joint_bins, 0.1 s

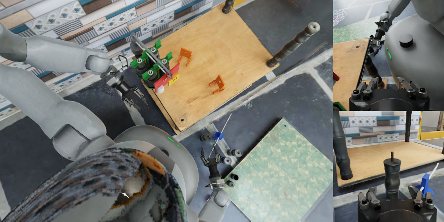R joints -83 72 32 73 4 26 -47, 318 -165 107, 63 70 -34, 74 -67 -1, 71. L joints 55 20 23 -121 -25 -34 29, 212 231 386, 3 -75 -66, -95 18 -24, 39. Camera 128 8 1257, 16 14 -98, 67 -75 0

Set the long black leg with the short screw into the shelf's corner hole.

128 128 128 128 128 128 128 186 128 128 128 128 129 128 128 106
